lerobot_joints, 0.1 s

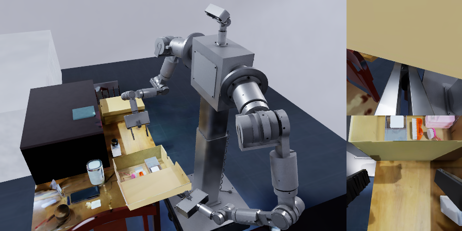R joints 97 -63 -88 -92 51 93 -73, 386 -304 175, -1 52 -85, 100 3 0, 94. L joints 101 62 -42 -72 1 -27 -8, 320 210 129, 36 -91 -23, -93 -37 0, 0. Torso joints 238. Base. Camera 702 1112 1333, -30 -77 -56, -93 37 0
{"right_j1.pos": 96.9, "right_j2.pos": -62.6, "right_j3.pos": -87.7, "right_j4.pos": -92.1, "right_j5.pos": 50.5, "right_j6.pos": 93.2, "right_j7.pos": -72.6, "right_grip.pos": 98, "left_j1.pos": 101.3, "left_j2.pos": 61.6, "left_j3.pos": -41.8, "left_j4.pos": -72.2, "left_j5.pos": 0.7, "left_j6.pos": -26.8, "left_j7.pos": -7.9, "left_grip.pos": 0, "t1.pos": 237.9, "forward.pos": 0.0, "left.pos": 0.0, "turn_left.pos": 0.0}

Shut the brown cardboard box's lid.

{"right_j1.pos": 94.2, "right_j2.pos": -60.0, "right_j3.pos": -84.6, "right_j4.pos": -89.6, "right_j5.pos": 55.5, "right_j6.pos": 91.2, "right_j7.pos": -77.4, "right_grip.pos": 97, "left_j1.pos": 103.1, "left_j2.pos": 59.8, "left_j3.pos": -43.0, "left_j4.pos": -80.2, "left_j5.pos": 1.8, "left_j6.pos": -21.0, "left_j7.pos": -9.1, "left_grip.pos": 0, "t1.pos": 238.0, "forward.pos": 0.0, "left.pos": 0.0, "turn_left.pos": -0.1}
